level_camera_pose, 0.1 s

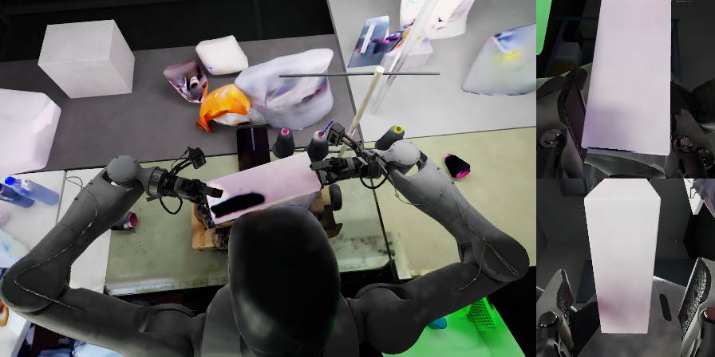R 103 761 330, -99 1 -14, 1 100 0, 86. L -138 765 267, 97 10 -21, 10 -100 -1, 49. Camera 1277, -1 92 38, 100 1 0
R526690332401501486501600500086 L465691317597510479510400499049

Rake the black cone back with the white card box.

R524690332401501486501600500085 L465691317597510479510400499007
